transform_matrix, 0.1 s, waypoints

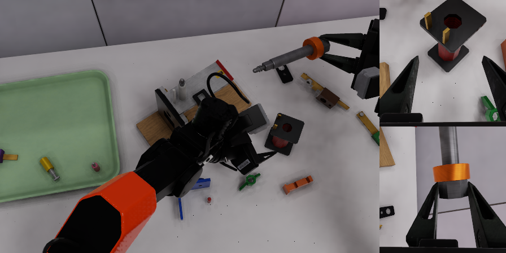R 452 -248 226, 48 86 -18, 50 -10 86, 31. L 348 -137 68, 22 -84 -50, -97 -25 0, 68. Camera 71 47 912, 36 -5 -93, -14 -99 0
right matrix: -0.720 0.497 0.485 0.452 0.506 -0.104 0.856 -0.248 0.476 0.862 -0.177 0.226; gripper: 0.031
left matrix: 0.128 -0.967 0.218 0.348 -0.485 -0.253 -0.837 -0.137 0.865 0.001 -0.502 0.068; gripper: 0.068

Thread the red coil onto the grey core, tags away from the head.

right matrix: -0.720 0.499 0.482 0.452 0.504 -0.102 0.858 -0.247 0.477 0.861 -0.177 0.226; gripper: 0.000
left matrix: 0.127 -0.967 0.219 0.349 -0.485 -0.253 -0.837 -0.145 0.865 0.000 -0.502 0.063; gripper: 0.055
